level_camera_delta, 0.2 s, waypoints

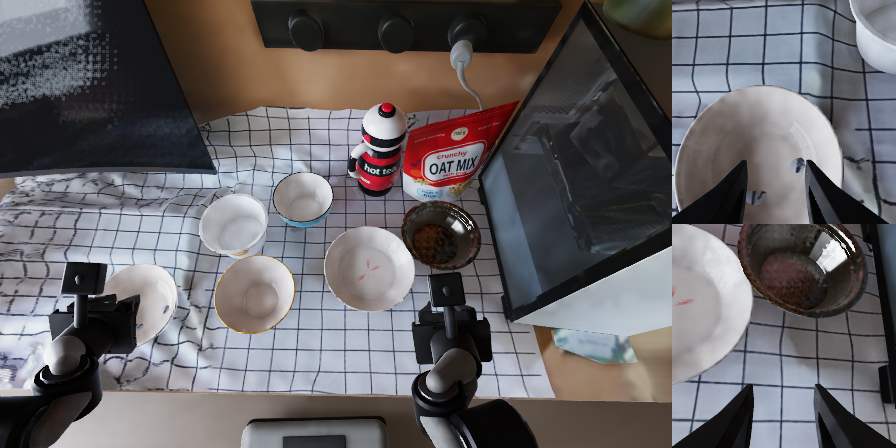R 169 525 130, 15 66 73, 97 -24 2, 34. L -361 521 142, -14 69 71, 98 18 2, 34. Base. Camera 661, -1 88 48, 100 1 0

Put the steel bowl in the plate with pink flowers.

R500500500500500500500 L500500500500500500499 B509504500
